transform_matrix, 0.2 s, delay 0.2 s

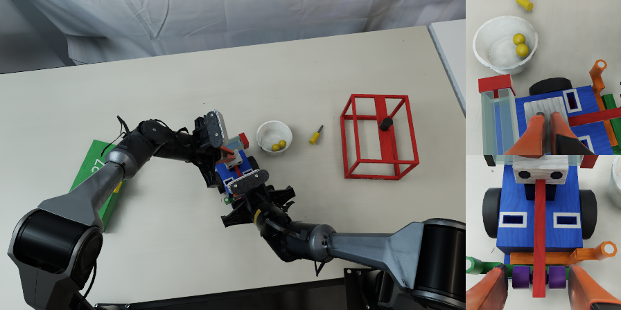R 233 -42 86, 60 18 -78, 29 -96 0, 38. L 323 -7 118, 6 -69 -72, -99 -10 1, 0. Camera 9 -5 867, 39 -1 -92, -12 -99 -4
right matrix: 0.748 0.293 0.596 0.233 0.231 -0.956 0.180 -0.042 0.623 0.003 -0.782 0.086; gripper: 0.038
left matrix: 0.078 -0.995 0.063 0.323 -0.720 -0.100 -0.687 -0.007 0.689 0.008 -0.724 0.118; gripper: 0.000

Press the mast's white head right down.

right matrix: 0.750 0.290 0.595 0.234 0.228 -0.957 0.179 -0.041 0.621 0.002 -0.784 0.086; gripper: 0.056
left matrix: 0.090 -0.995 0.051 0.319 -0.739 -0.101 -0.666 -0.004 0.667 0.023 -0.745 0.104
